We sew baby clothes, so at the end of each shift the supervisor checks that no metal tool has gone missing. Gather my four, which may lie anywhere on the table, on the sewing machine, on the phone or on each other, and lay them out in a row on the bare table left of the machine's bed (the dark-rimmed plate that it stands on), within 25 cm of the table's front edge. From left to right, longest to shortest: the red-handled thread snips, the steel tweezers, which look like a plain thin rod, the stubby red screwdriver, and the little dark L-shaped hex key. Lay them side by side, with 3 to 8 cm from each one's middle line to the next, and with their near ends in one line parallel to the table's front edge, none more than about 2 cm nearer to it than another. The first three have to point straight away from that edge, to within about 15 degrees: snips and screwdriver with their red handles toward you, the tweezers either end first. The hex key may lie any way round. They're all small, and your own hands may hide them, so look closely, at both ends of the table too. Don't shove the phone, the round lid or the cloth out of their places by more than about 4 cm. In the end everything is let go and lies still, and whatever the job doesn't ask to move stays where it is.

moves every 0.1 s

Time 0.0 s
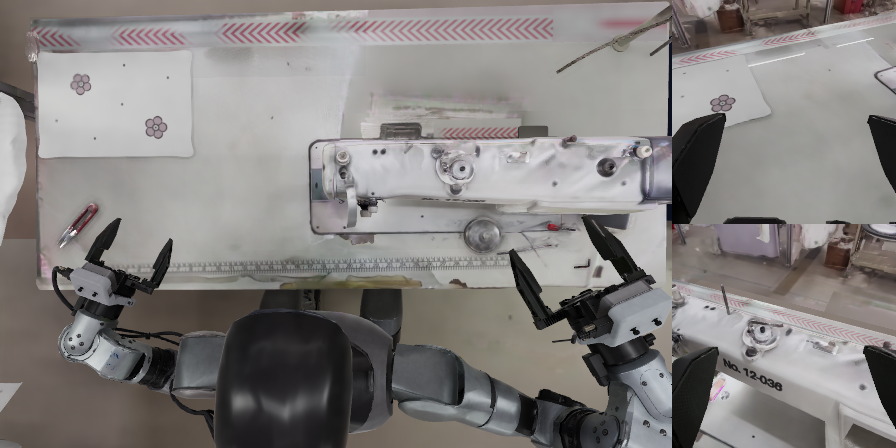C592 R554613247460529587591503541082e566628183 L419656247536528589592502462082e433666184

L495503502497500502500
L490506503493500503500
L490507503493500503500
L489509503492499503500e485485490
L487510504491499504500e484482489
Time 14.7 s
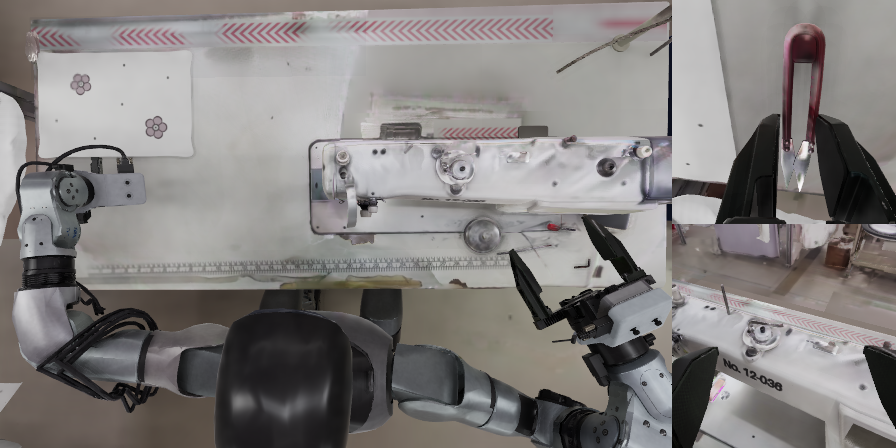C592 R554613247460529587591503541082e566628183 L398677264491599507493507400019e407623215

L584526497491569499490e501507509
L586522487492571498490e501506511
L582518475492570498490e502505512
L572516464491567499490e502505511
L560511461493561500490e503504511
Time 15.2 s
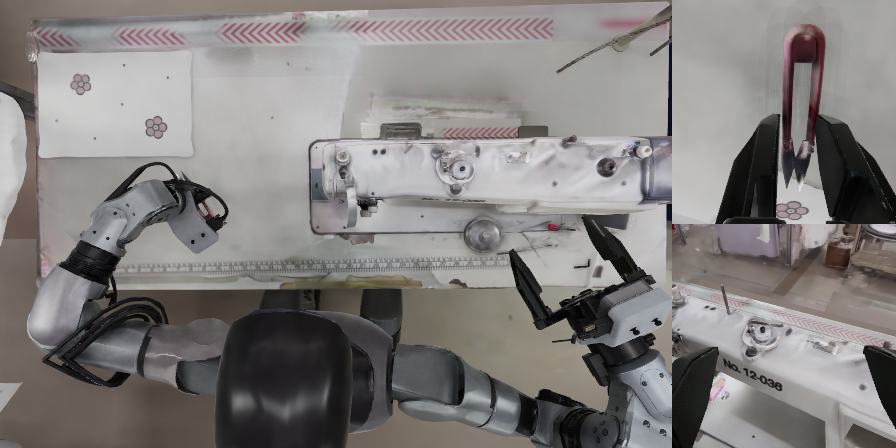C592 R554613247460529587591503541082e566628183 L432683258499600504411501454019e408625219

L546508462494553500490e503502510
L532506466495541500490e502501508
L520505475496527500490e502501506
L511504485497514499490e501501503
L506502493498506499490
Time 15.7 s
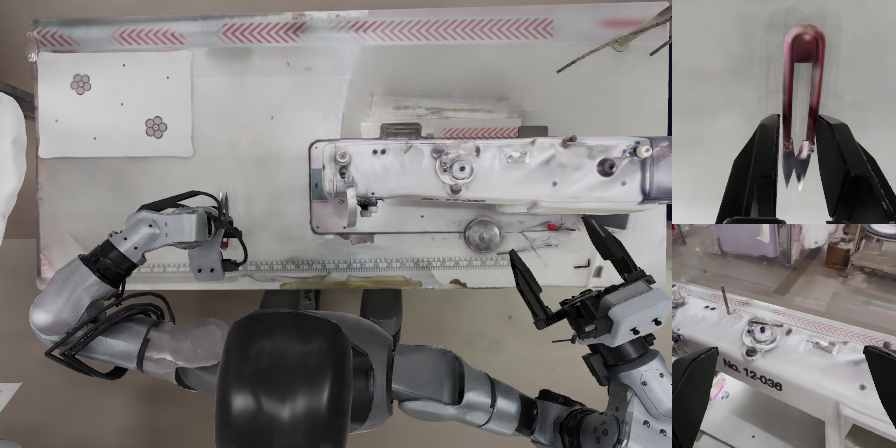C592 R554613247460529587591503541082e566628183 L442685248499600501400499498019e409625222

L504501497498503499490
L504500498
L504500498
L504501498
L503500498
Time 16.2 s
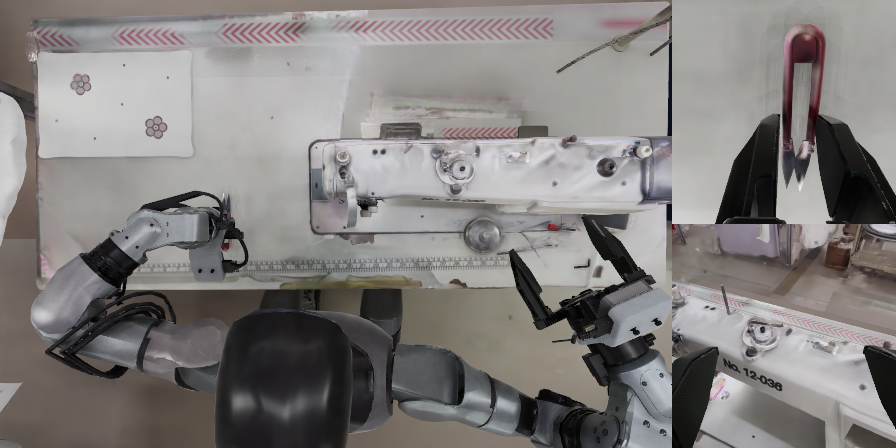C592 R554613247460529587591503541082e566628183 L443685248500600499400500501019e409626222

L502500499
hold
hold
hold
L501506500
L501512500
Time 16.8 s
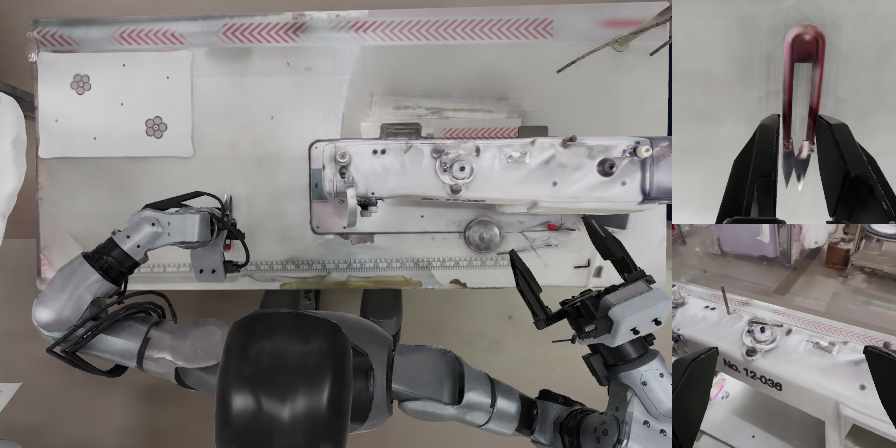C592 R554613247460529587591503541082e566628183 L443685247501600499400501501019e409626223

L498516500
L497513501
L497509502
L498506501
L498506500
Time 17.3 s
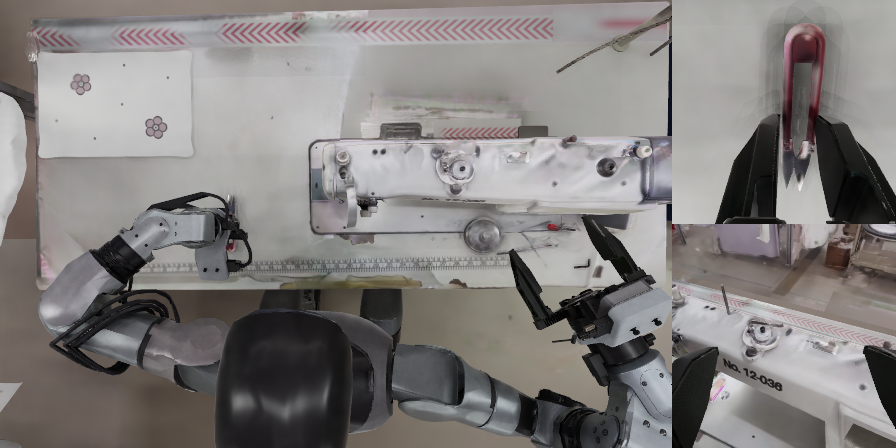C592 R554613247460529587591503541082e566628183 L443690247501600499400501502019e409628223

L498504500
L498503501
L498502501501499501515
L498502500501499501515
L499502500500499500512
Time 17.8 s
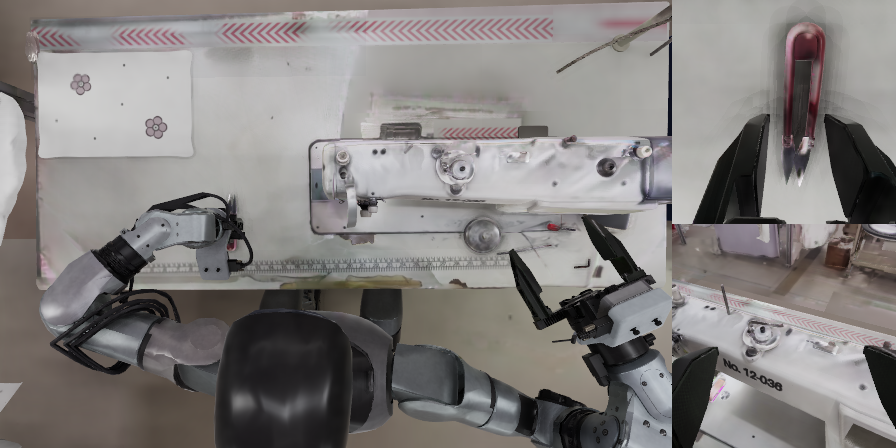C592 R554613247460529587591503541082e566628183 L443691247501600499400501501031e409629223

hold
L498501500
hold
hold
L500493500
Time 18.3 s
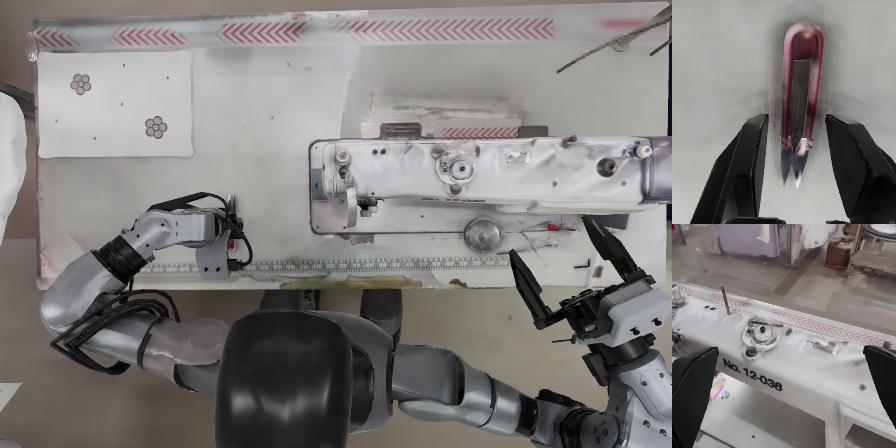C592 R554613247460529587591503541082e566628183 L443691247501600499400501500032e409628223

L500486500
L501477500500500500522
L502473500500500499522
L490464505504499499512
L478457510507498499500
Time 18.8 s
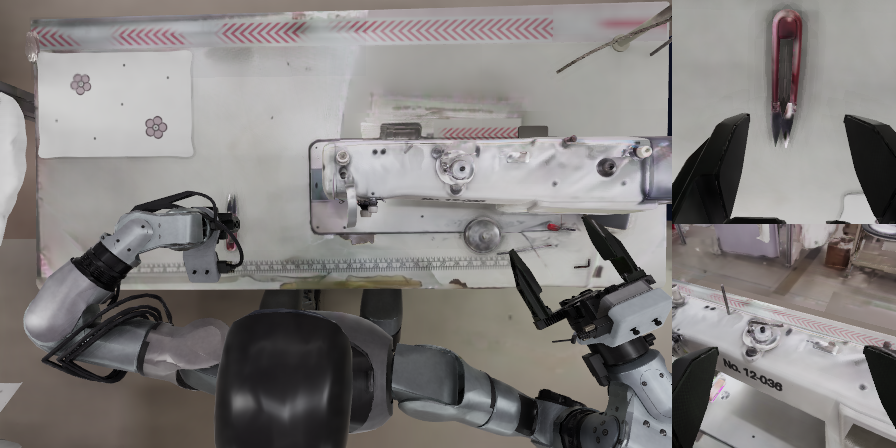C592 R554613247460529587591503541082e566628183 L439680249499600502400499499054e409622220

L471453513509497499500
L472453515509497497500
L470452515509497497500
L469452516510497497500
L481468510507498498500
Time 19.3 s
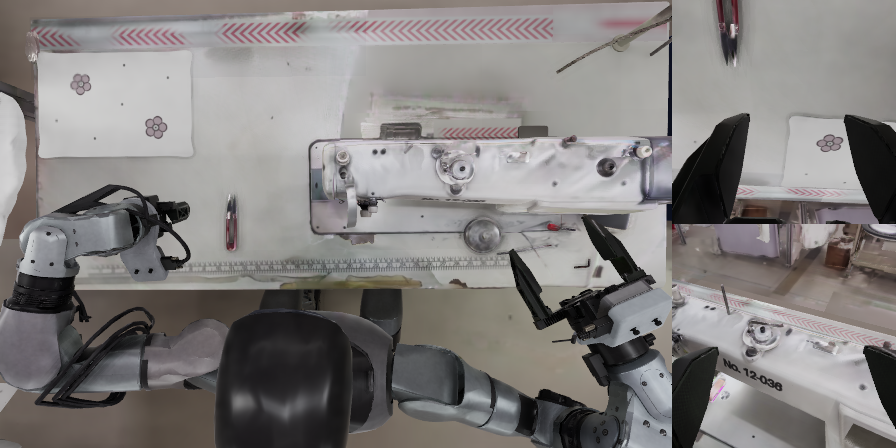C592 R554613247460529587591503541082e566628183 L426660255499599516400500494054e409614212

L492484505503499498500
L500495502
L501497502
L501498502
L501498502
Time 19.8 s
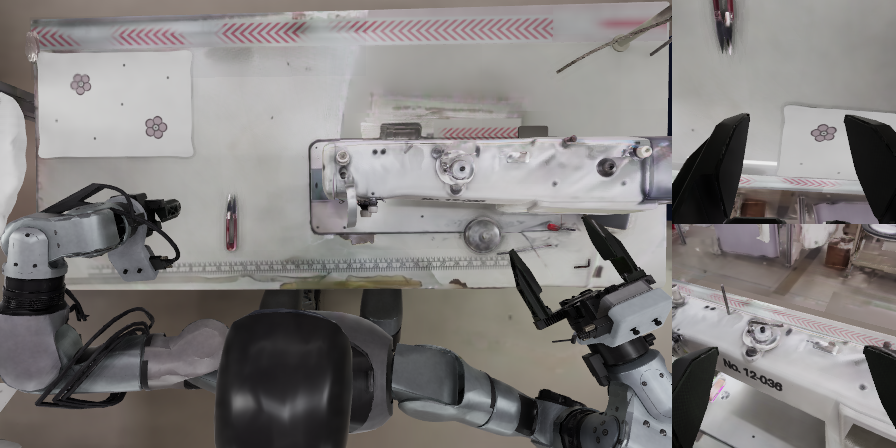C592 R554613247460529587591503541082e566628183 L424658256500599517400501493054e409613212

L501499502
hold
hold
hold
R509508501496503500500
R517516502492506500500
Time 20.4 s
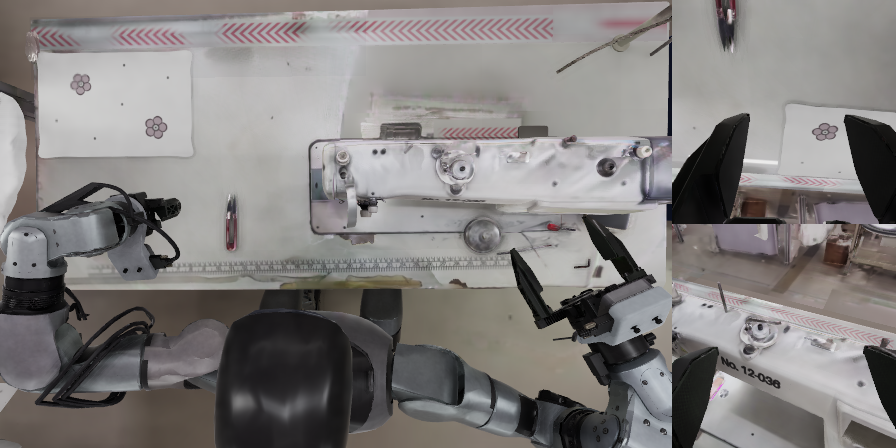C592 R556614247462531587592504539082e566628182 L425658256501598517400502493054e409613212

R526524501489509499500
R530526499488509499500e494492485
R530526498489509499500e494491486
R529525497490508499500
R529524495491507499500
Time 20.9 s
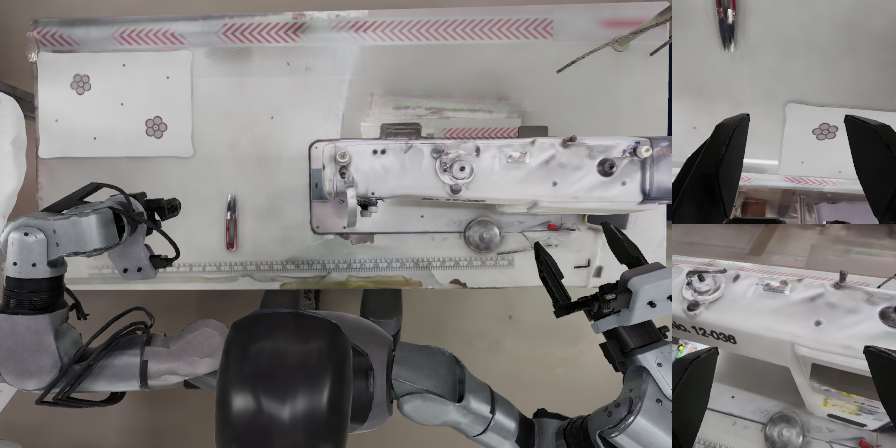C592 R568626246474547584596509525082e564625177 L425658256501598517400502493054e409613212

R531527493489507499500
R531528492490506499492
R530529491491504499492
R528527491492503498495
R527528490492503499495
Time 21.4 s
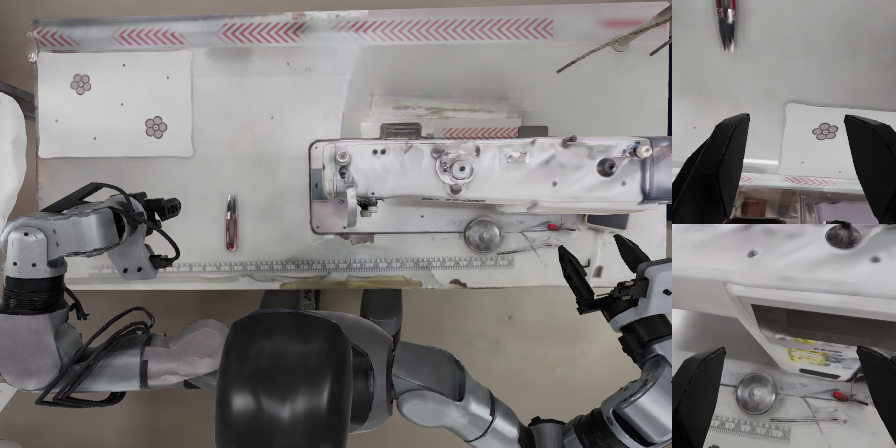C592 R581639243481559578598512515073e563623176 L425658256501598517400502493054e409613212

R527529489492502499495
R521524491494501499500
R520525491495500499495
R520527492496499499500
R515520494
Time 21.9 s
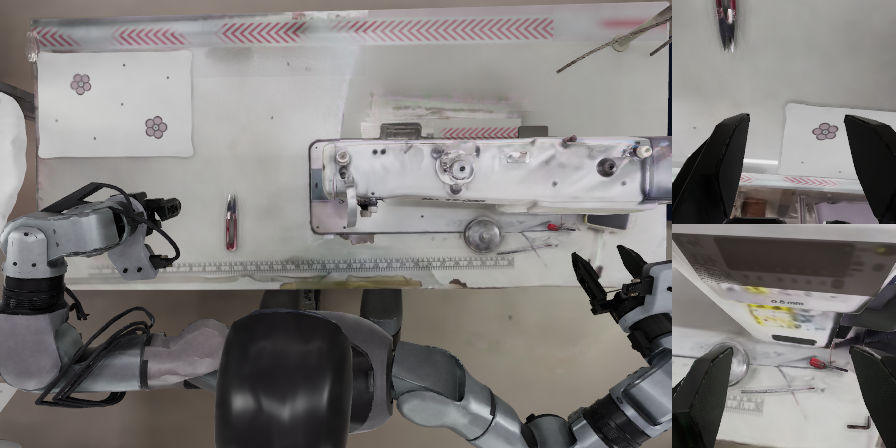C592 R591651238482566573598513512065e564625178 L425658256501598517400502493054e409613212

R515521494498499499495
R516524493
R520530492500500499494
R519531492500500498500e503509508
R519532490501502497500e501510507
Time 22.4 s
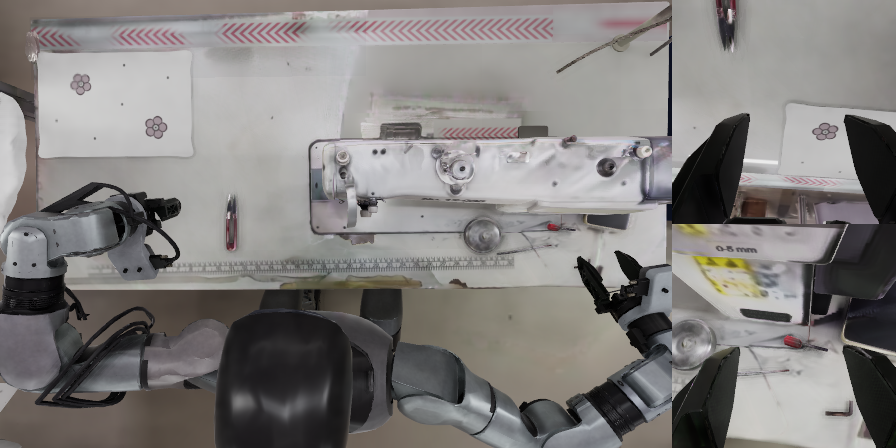C592 R599663235484567573599512511057e565629181 L425658256501598517400502493054e409613212

R520532490502504496500
R520531491504506495500
R521532488502508493500
R516525489501507494500
R513520490500506495500
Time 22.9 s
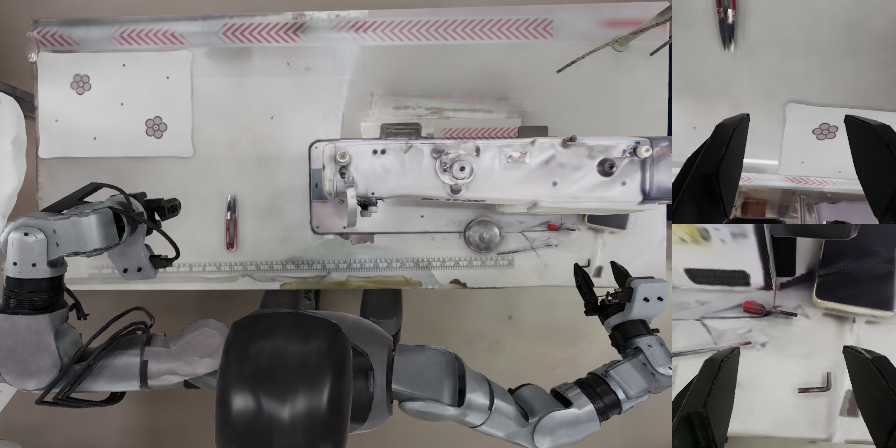C592 R606677230494565576600507502057e564637182 L425658256501598517400502493054e409613212

R511517491500506496500
R510515491500506496500
R508512492501505496500
R506508495501504496500
R505506496501503497500
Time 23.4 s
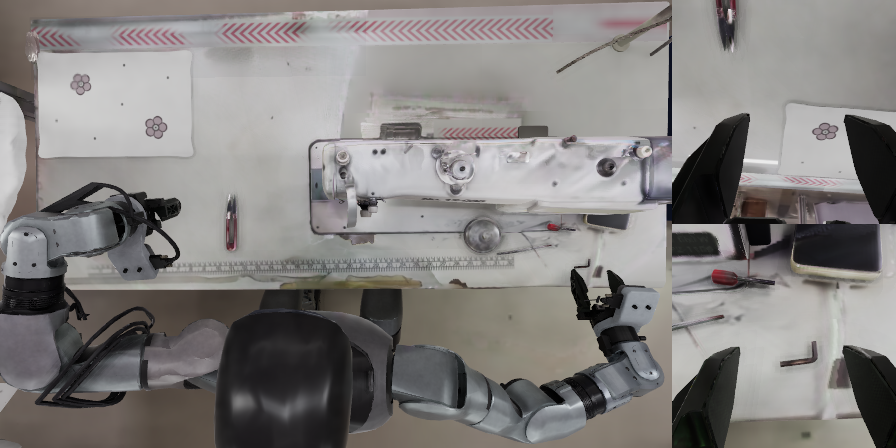C592 R609684226502565576600503494057e563640183 L425658256501598517400502493054e409613212

R504504497500503498500
R504504497500503498500
R503505497500503498500
R503504497500502498500
R503503498
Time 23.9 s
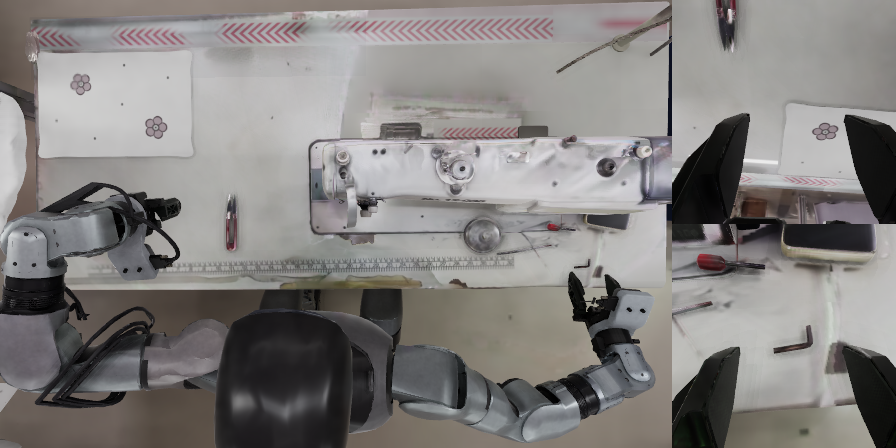C592 R609686224506565576599502490057e562642182 L425658256501598517400502493054e409613212

R503501499
hold
R501498501
R500498502
R500498502
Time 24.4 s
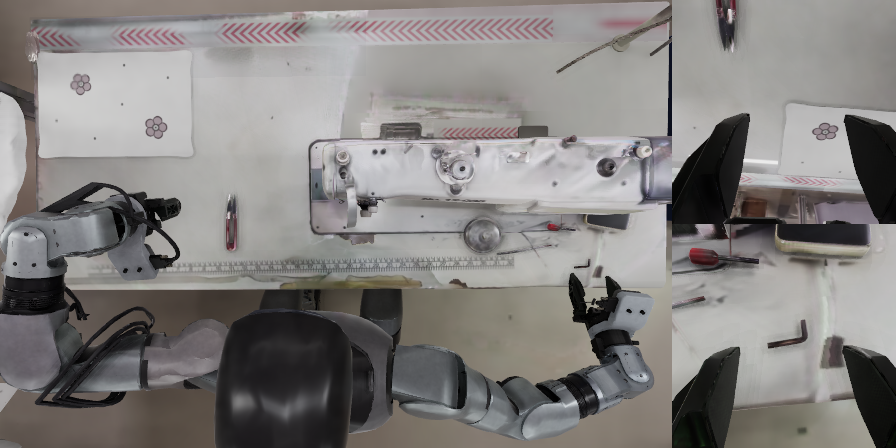C592 R610687223508565576599501489057e562642183 L425658256501598517400502493054e409613212

R500497502
R500498502
R500498501
hold
hold
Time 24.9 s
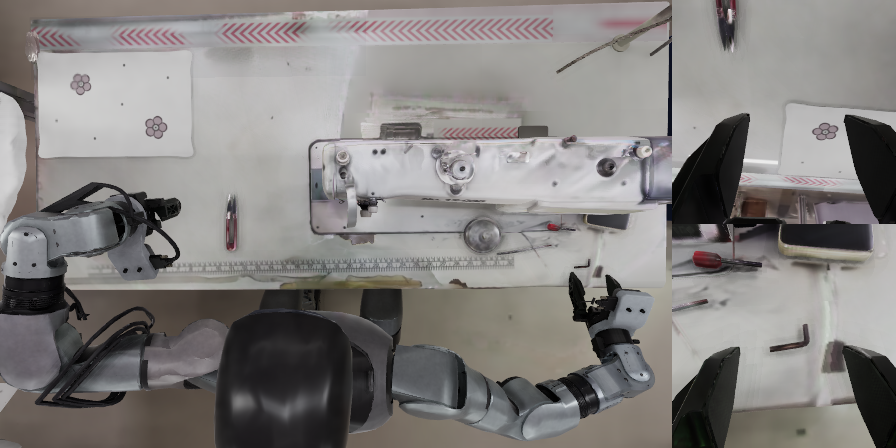C592 R610686224507565576600501490057e562642183 L425658256501598517400502493054e409613212

hold
hold
R501502502500501500491
R501504504500502500491
R501505505500502499495
R500506505
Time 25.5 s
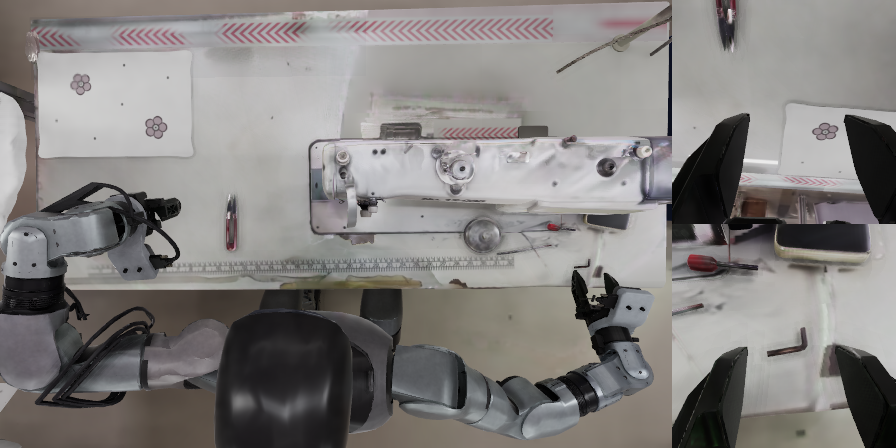C592 R610687225509564576599500488049e562642183 L425658256501598517400502493054e409613212

R499508505
R500508504
R500508503499502500500
R500509503
R500507504
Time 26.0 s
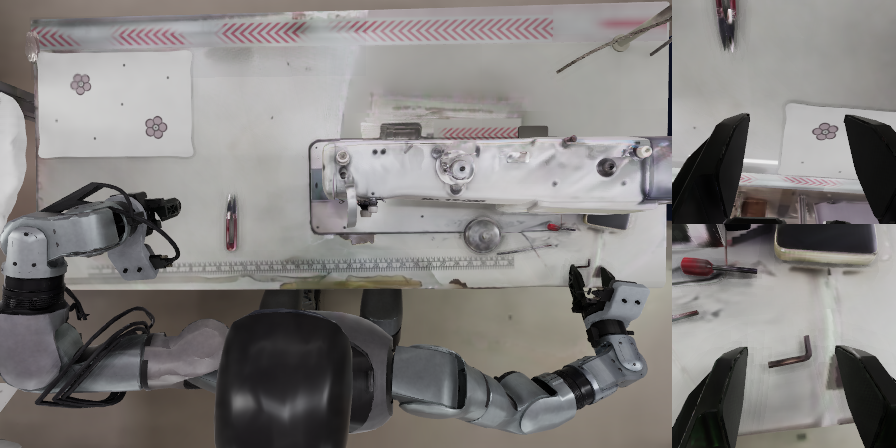C592 R610689227509564576599501487048e562644184 L425658256501598517400502493054e409613212

R500508502
R500509499
R500509500
R500510499
R499511499
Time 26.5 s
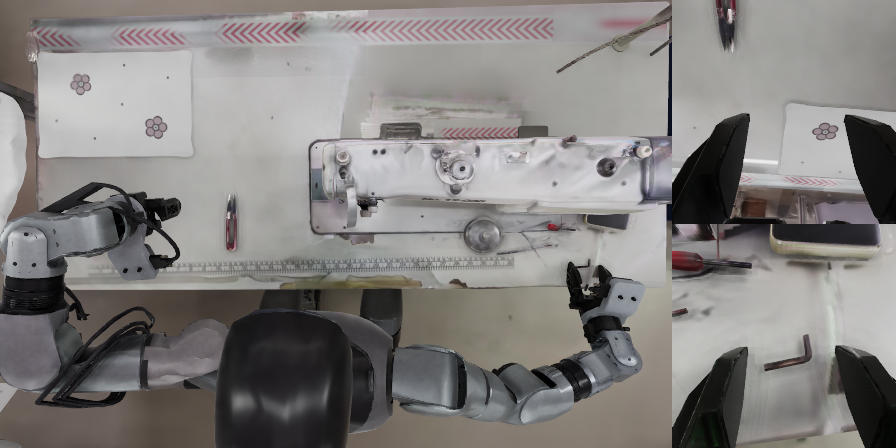C592 R611692228511564576599500486048e562645186 L425658256501598517400502493054e409613212

R498510499
R500500500500500500500
R500500500500500500500
hold
hold
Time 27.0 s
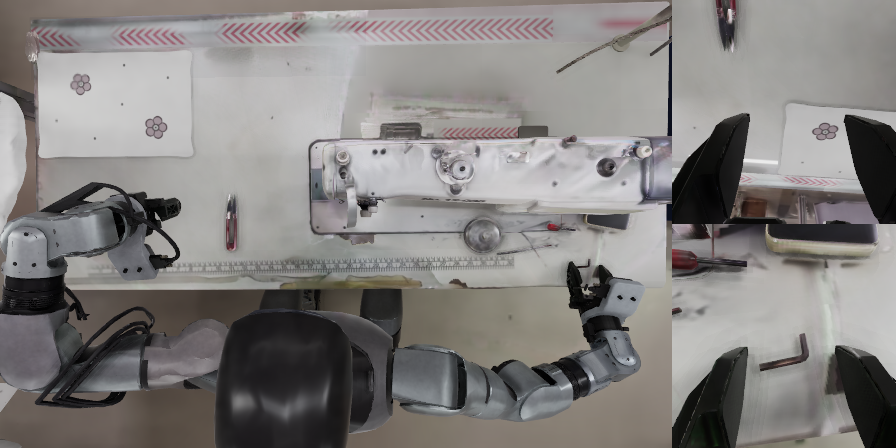C592 R611692228512563576599499485048e562645188 L425658256501598517400502493054e409613212

hold
hold
R499501501499499501460
R499501500498498502460
R499497499498498501467
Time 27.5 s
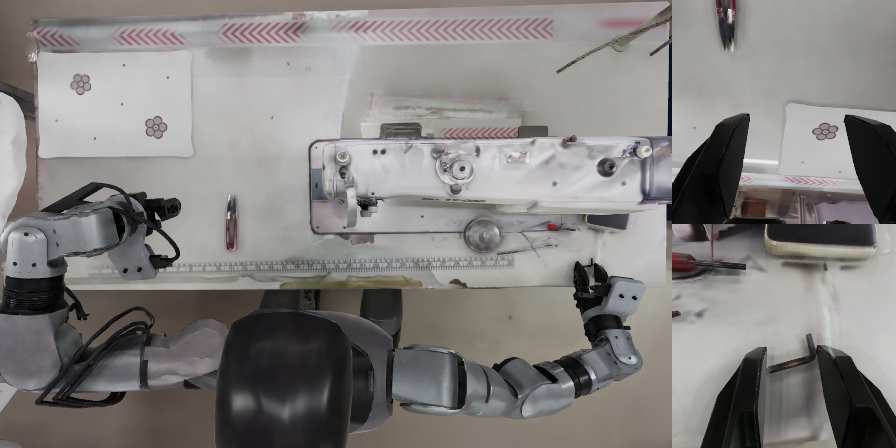C592 R612692228511564576599500486027e563645188 L425658256501598517400502493054e409613212

R498492499498499501474
R497485491499499501474
R497479486502500501474
R499485489
R499491499
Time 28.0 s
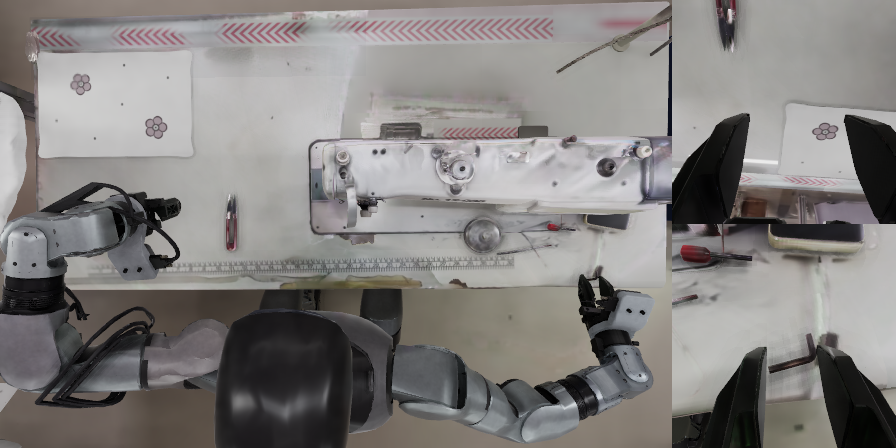C592 R611687223510566575599500487027e562642182 L425658256501598517400502493054e409613212

R499496502
R499498501
hold
hold
hold
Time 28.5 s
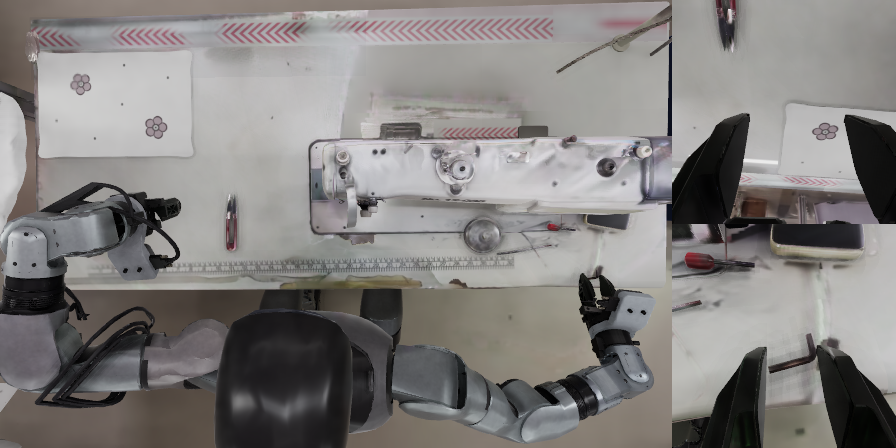C592 R611686224510565576599500487027e562642181 L425658256501598517400502493054e409613212

hold
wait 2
R492499500499496501490
R483497501499491502490
R470495505500484504490
R462494508501481505490
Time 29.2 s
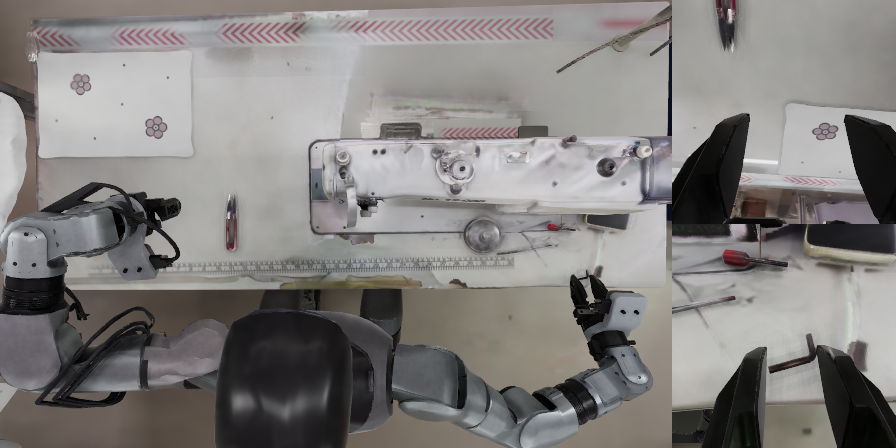C592 R604685224499565576600504498027e561641179 L425658256501598517400502493054e409613212

R458494510501479506490
R456494511501479507490
R470496508500485505490
R469497508500486505490
R465498509501485506490
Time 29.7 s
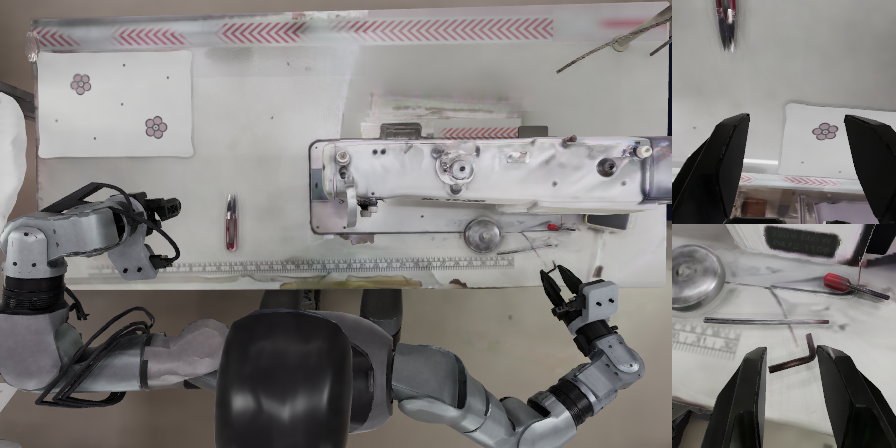C592 R589683228474563573596512524027e559640176 L425658256501598517400502493054e409613212

R469497508501487505490
R468498508501487506490
R464498509501486506490
R466498509501487506490e502494499
R464498508502487506490e503493500
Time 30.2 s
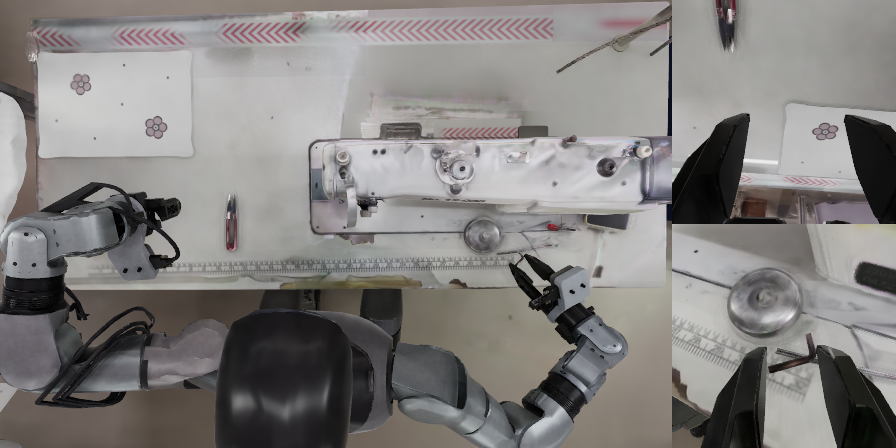C592 R574682232453559566587520544027e559639175 L425658256501598517400502493054e409613212

R462498510502487507490
R463498512503488506490
R463498512503488506490
R461498512503488506490
R459498512503488507490
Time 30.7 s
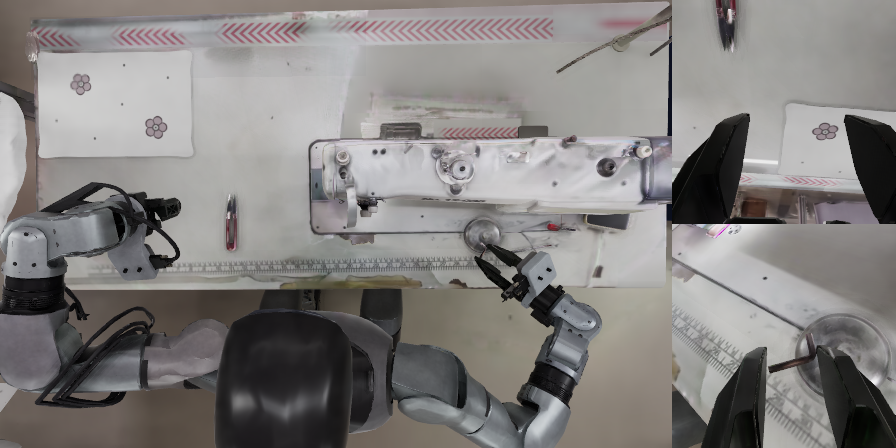C592 R557681236435551556574527562027e560639176 L425658256501598517400502493054e409613212

R473499508502493504490
R473498507502494504490e503498503
R468498508502493505490e503499504
R459498509502490506490
R471499507502494504490
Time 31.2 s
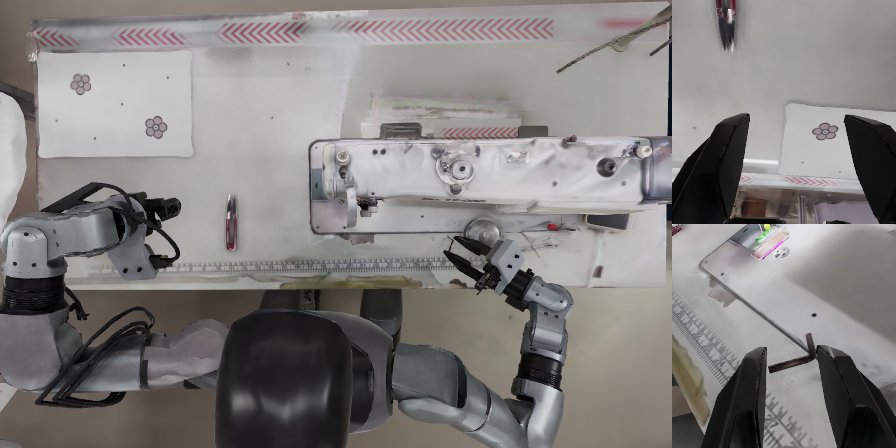C592 R543680239424544548563531571027e560640178 L425658256501598517400502493054e409613212

R471499505501494503490
R466499505501494503490
R459499505501492504490
R457501501501491502490
R457503498500491501490
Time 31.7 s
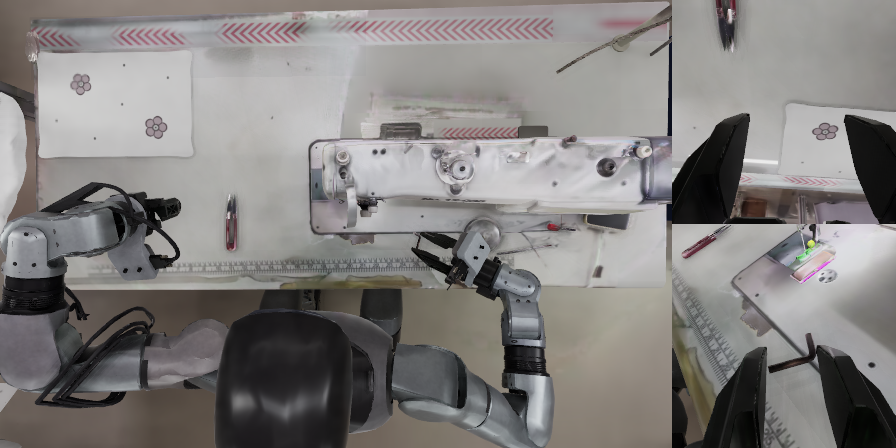C592 R528680240417539539553534578027e561642180 L425658256501598517400502493054e409613212

R457504497500492501490
R457505494501492500490
R457507491501492499490
R461507490501492498490
R461508489502492498490
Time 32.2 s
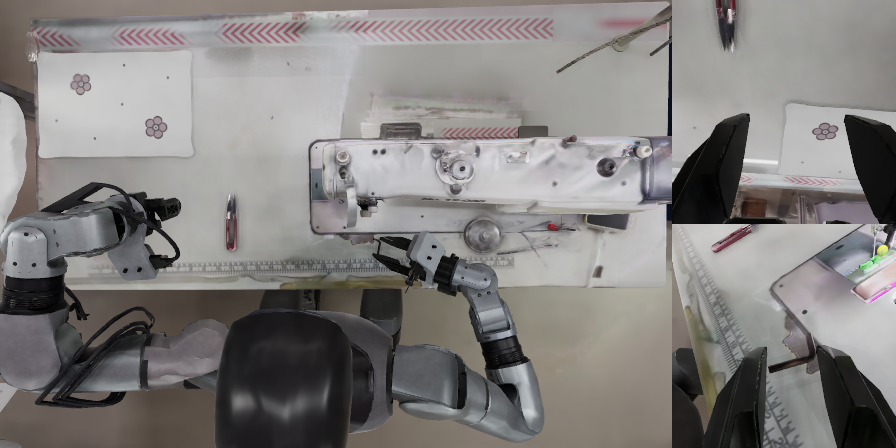C592 R510682237413539529543533584027e560646182 L425658256501598517400502493054e409613212

R460508487503492497490
R468506490503493498490
R468505491504493497490
R464506492506493497490
R459505494509493497490e487521508
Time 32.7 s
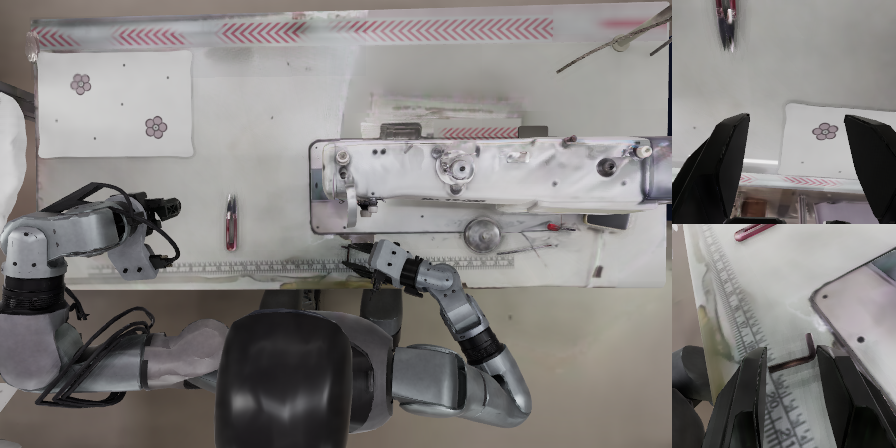C592 R496685234412541522535528589027e557651185 L425658256501598517400502493054e409613212

R459504496511494496490
R459502502513495495490
R459500506515497495490
R463499510515499496490
R467500511514501497490
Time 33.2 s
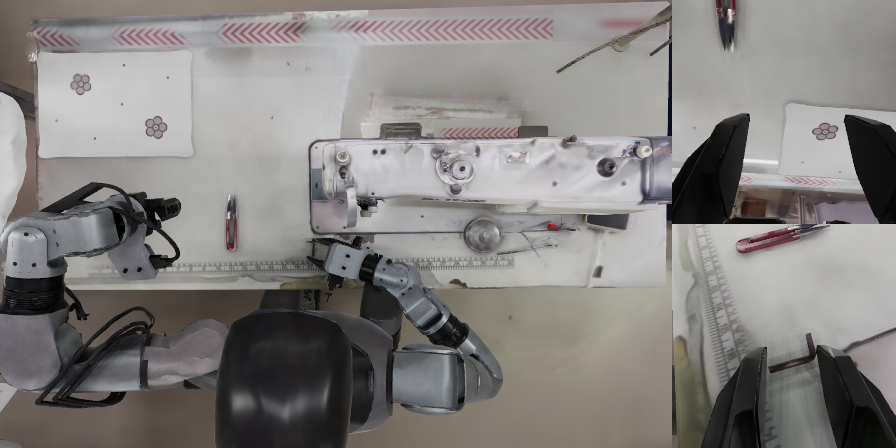C592 R480687238414543527533508594027e550660190 L425658256501598517400502493054e409613212

R476502508510501498490
R484506504507501498490
R491508501504500499490
R493507501504499501490
R494504501503499502490
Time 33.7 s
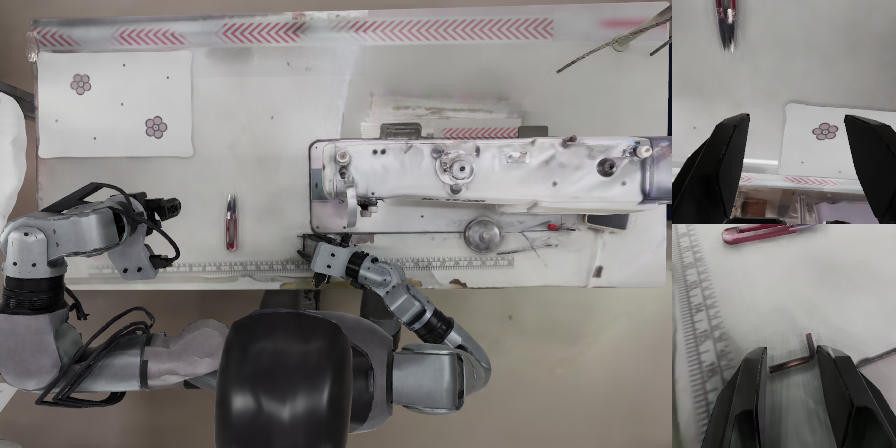C592 R476691239416545530535503594027e547663192 L425658256501598517400502493054e409613212

R494501501503499502490
R495502500
R496504500
R497504499
R498504499
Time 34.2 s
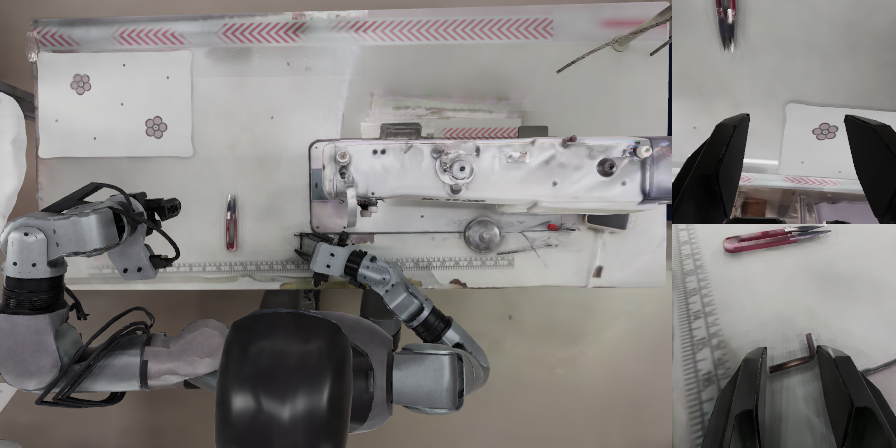C592 R475691240414541530534501594027e546663193 L425658256501598517400502493054e409613212

R499504499500500498515
R499504499500500498515
R498503499500500498512
hold
hold
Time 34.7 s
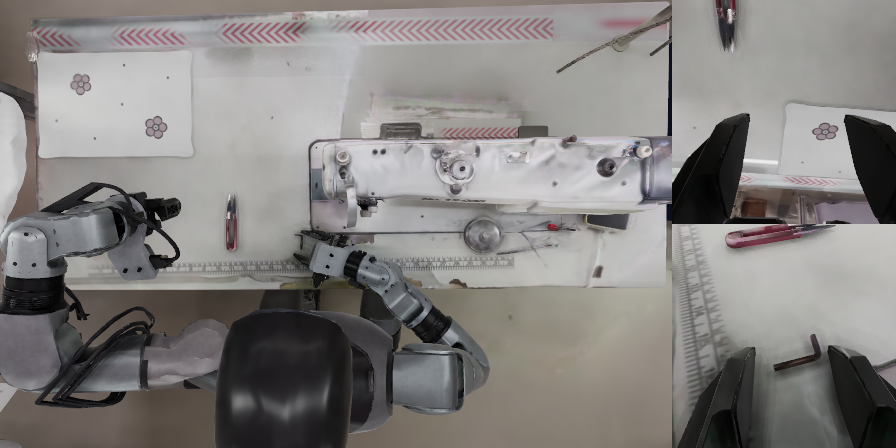C592 R475692239414542529533502594040e546664193 L425658256501598517400502493054e409613212

hold
hold
R500493501
R500486501
R509481497501500500514
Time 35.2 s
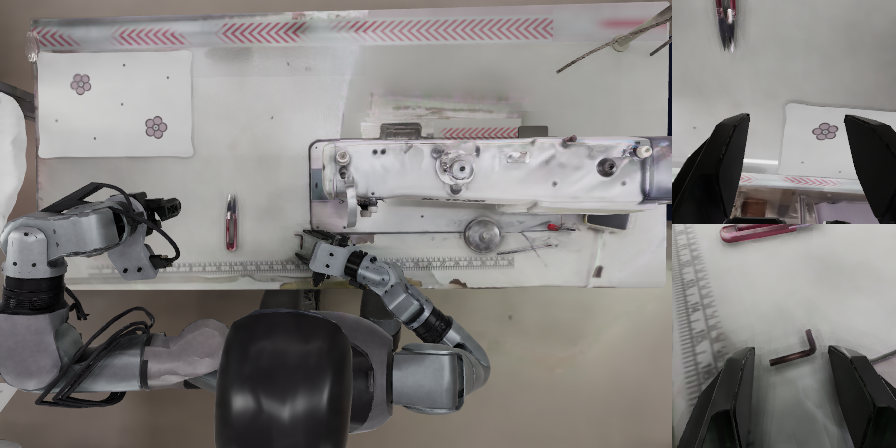C592 R476692240416545530534502594040e547663193 L425658256501598517400502493054e409613212

R516475493502499502514
R511480493502499503507
R500484496502498504500
R494488498502498505500
R494491498501498504500
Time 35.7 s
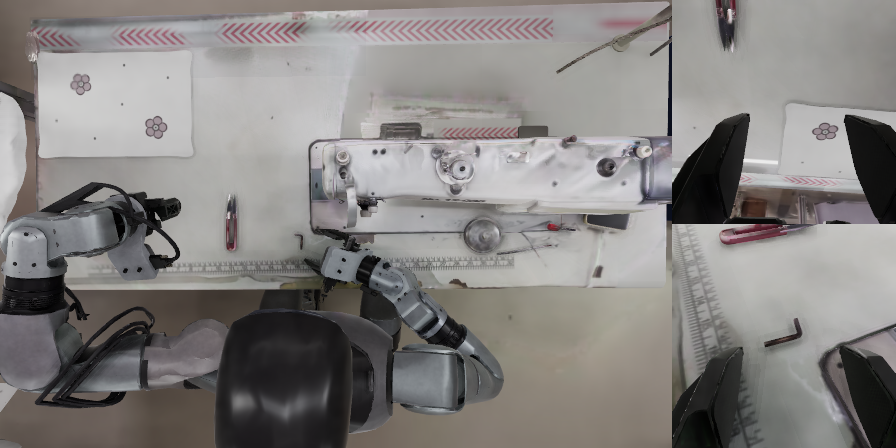C592 R481687239417545533536499593054e551660190 L425658256501598517400502493054e409613212

R495492497501497504500
R495493497500497503500
R496494498501498503500
R497497499
R498498499
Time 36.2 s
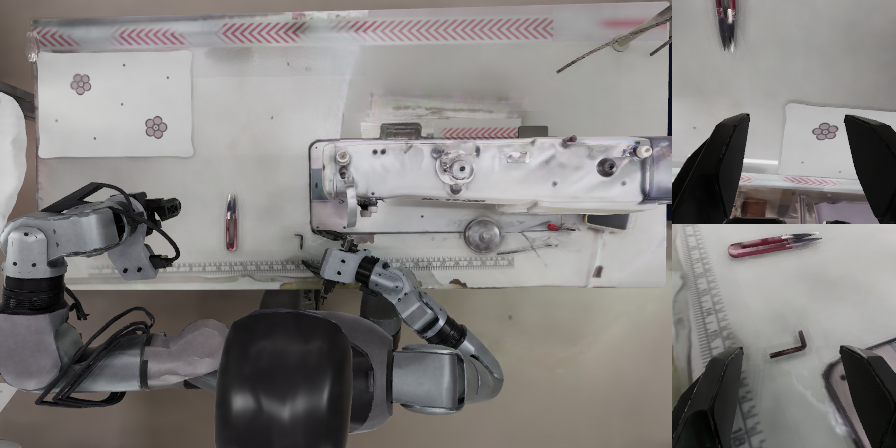C592 R480685238415542531534500594054e551660190 L425658256501598517400502493054e409613212

hold
hold
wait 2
R510501503500505499500
R520502506501509499500
R532500510502514500500
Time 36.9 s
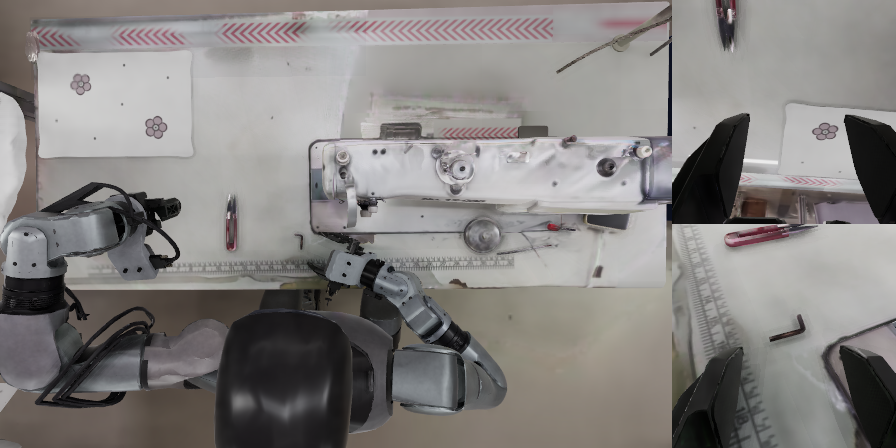C592 R483687237416544533537501593054e551658187 L425658256501598517400502493054e409613212

R538496513504517501500
R531497512503514501500
R532495512503514501500
R537495511502516502500
R537496509501515501500
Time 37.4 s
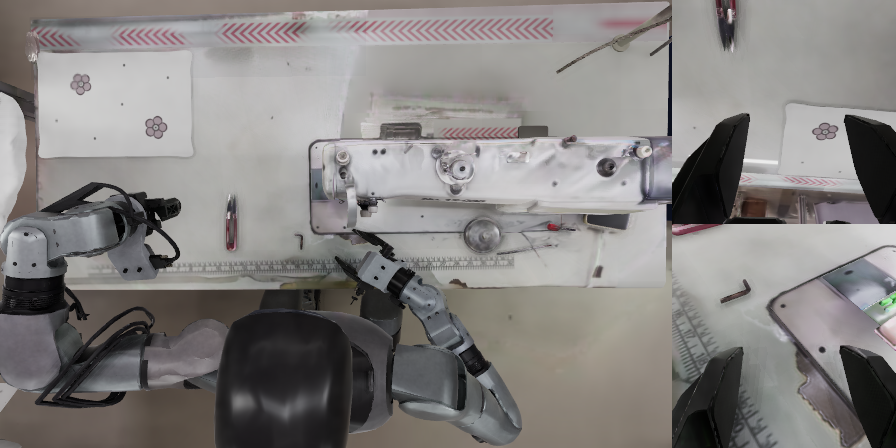C592 R499686239426542552557500582054e554649177 L425658256501598517400502493054e409613212

R538494510502515501507
R541494509502516501507
R544495507501517501500
R545494507501517501500
R546494506501517500500
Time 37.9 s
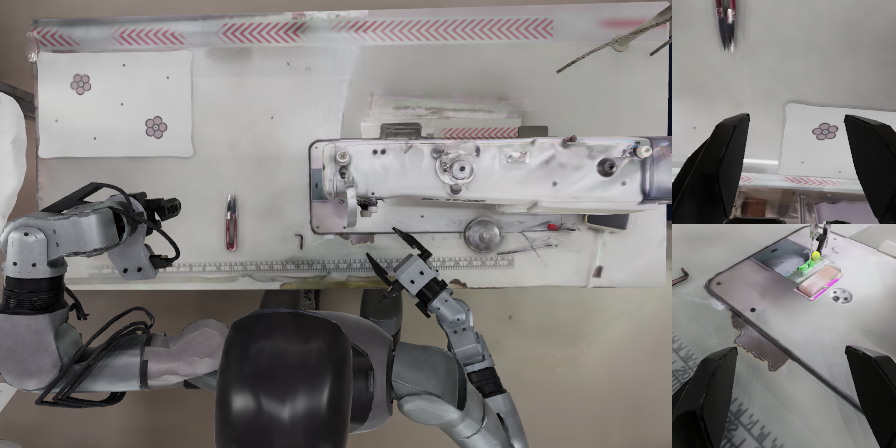C592 R516685240438541567574502567060e553642170 L425658256501598517400502493054e409613212

R547494504501516500500
R535495504501512500500
R534496503500511500507
R538496501500513499507
R546496499499515499500
